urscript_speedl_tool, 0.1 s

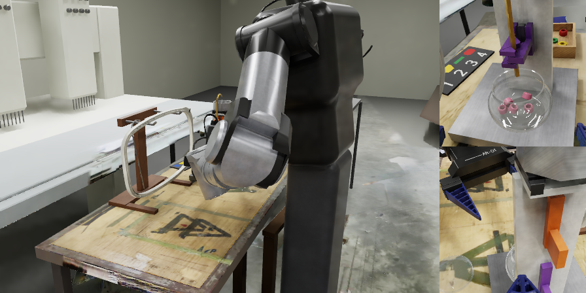R 68 326 1305, -50 31 -81, -85 -1 53, 0. L -19 401 1126, 4 21 98, 99 9 -6, 95. Camera 497, 0 30 95, 100 0 0

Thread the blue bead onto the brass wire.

speedl(in_tool([0.000, 0.000, 0.000, 0.00, 0.00, 0.00]), a=5) # right
rq_move(255) # right
speedl(in_tool([0.001, 0.003, 0.005, 0.00, 0.00, 0.00]), a=5) # left
rq_move(19) # left
